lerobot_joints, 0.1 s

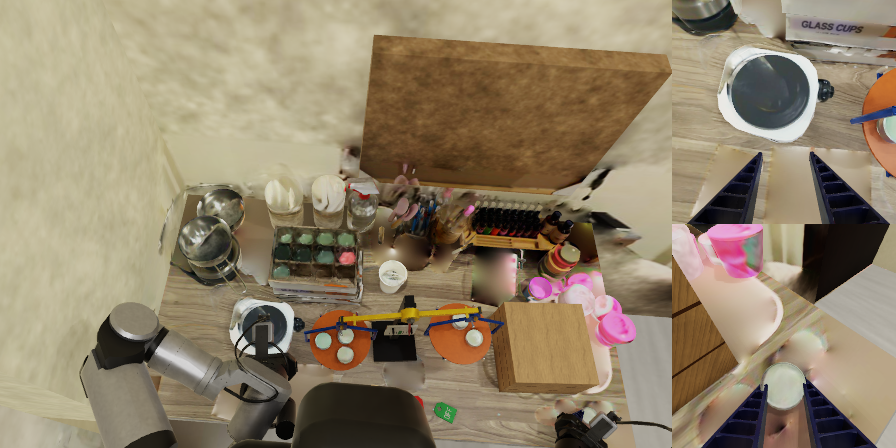R joints 19 -57 22 -84 49 34 43, 246 -622 13, 66 -56 -50, -65 -76 0, 32. L joints -76 54 -100 -140 25 91 -35, 311 154 132, 57 8 -82, 14 -99 0, 46. Camera 31 14 1301, 48 1 -88, 7 -100 2
{"right_j1.pos": 19.3, "right_j2.pos": -57.3, "right_j3.pos": 21.9, "right_j4.pos": -83.8, "right_j5.pos": 48.6, "right_j6.pos": 34.0, "right_j7.pos": 42.7, "right_grip.pos": 31, "left_j1.pos": -75.8, "left_j2.pos": 54.0, "left_j3.pos": -100.0, "left_j4.pos": -140.2, "left_j5.pos": 24.9, "left_j6.pos": 91.1, "left_j7.pos": -35.2, "left_grip.pos": 44}

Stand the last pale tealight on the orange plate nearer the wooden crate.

{"right_j1.pos": 24.4, "right_j2.pos": -61.0, "right_j3.pos": 20.2, "right_j4.pos": -94.0, "right_j5.pos": 45.3, "right_j6.pos": 38.8, "right_j7.pos": 39.6, "right_grip.pos": 21, "left_j1.pos": -75.8, "left_j2.pos": 54.0, "left_j3.pos": -100.0, "left_j4.pos": -140.2, "left_j5.pos": 24.9, "left_j6.pos": 91.1, "left_j7.pos": -35.2, "left_grip.pos": 44}
